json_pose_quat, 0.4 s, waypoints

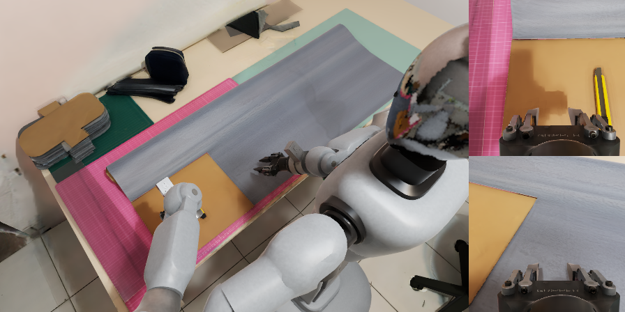R 358 -7 59, 67 21 -71, 31 -95 0, 41. L 415 360 67, 38 6 -92, 0 -100 -7, 45. Camera -2 428 1053, 39 -34 -86, -65 -76 0
{"right": {"position": [0.358, -0.007, 0.059], "rotation": [0.057, -0.913, -0.145, -0.378], "gripper": 0.041}, "left": {"position": [0.415, 0.360, 0.067], "rotation": [0.033, -0.980, 0.006, -0.195], "gripper": 0.045}}

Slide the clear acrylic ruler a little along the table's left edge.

{"right": {"position": [0.358, -0.007, 0.058], "rotation": [0.057, -0.912, -0.145, -0.379], "gripper": 0.042}, "left": {"position": [0.401, 0.490, 0.057], "rotation": [0.076, -0.952, 0.012, -0.297], "gripper": 0.047}}
